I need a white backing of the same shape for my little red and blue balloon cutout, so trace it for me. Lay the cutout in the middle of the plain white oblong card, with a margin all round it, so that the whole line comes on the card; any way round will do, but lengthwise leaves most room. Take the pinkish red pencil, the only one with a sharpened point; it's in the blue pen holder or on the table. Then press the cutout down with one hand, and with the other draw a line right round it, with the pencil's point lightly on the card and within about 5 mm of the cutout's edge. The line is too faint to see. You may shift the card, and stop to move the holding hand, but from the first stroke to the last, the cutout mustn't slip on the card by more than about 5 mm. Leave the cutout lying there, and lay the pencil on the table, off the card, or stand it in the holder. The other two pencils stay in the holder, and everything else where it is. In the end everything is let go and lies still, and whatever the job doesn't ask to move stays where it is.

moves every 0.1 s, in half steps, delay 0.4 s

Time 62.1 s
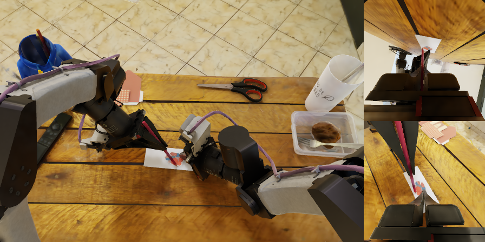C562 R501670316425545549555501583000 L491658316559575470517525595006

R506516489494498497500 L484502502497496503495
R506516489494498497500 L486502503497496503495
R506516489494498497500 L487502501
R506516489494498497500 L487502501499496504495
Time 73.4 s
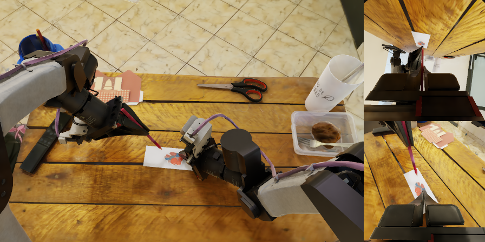C562 R500669317423540550555499584000 L482651322562577484505517598006

R496482504
R497492503
R497496503
R497496503
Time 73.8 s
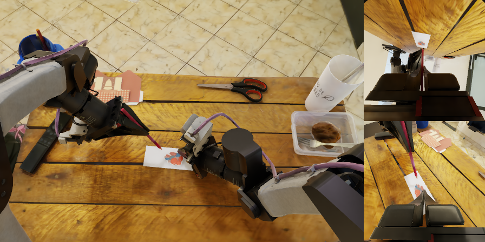C562 R500666318422536552555498584000 L482651322562577484505517598006

R499496501
hold
hold
hold
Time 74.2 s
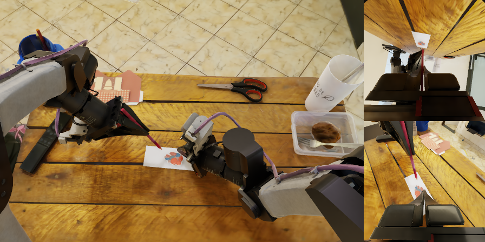C562 R499666318422535552555498584000 L482651322562577484505517598006

R497494500499514501500
R496490499497528503500
R493490496496542501500
R501498499493552501500
R507510499492558500500
R514516503492560500500
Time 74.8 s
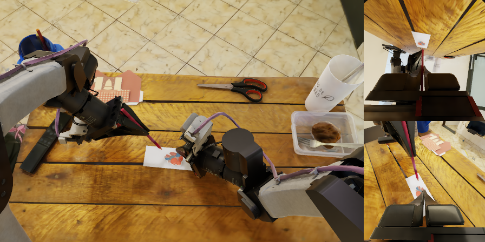C562 R497664317422534553556499583000 L482651322562577484505517598006

R520514508493550499500
R521514513496548499500
R516512513497546500500
R507512510497546500500
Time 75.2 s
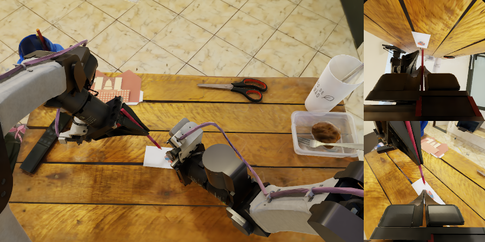C562 R492662313432534566570502571000 L482651322561577484505517598006

R510520513496548499500
R513524513496552499500
R517520514497546500500
R518512515500534500500
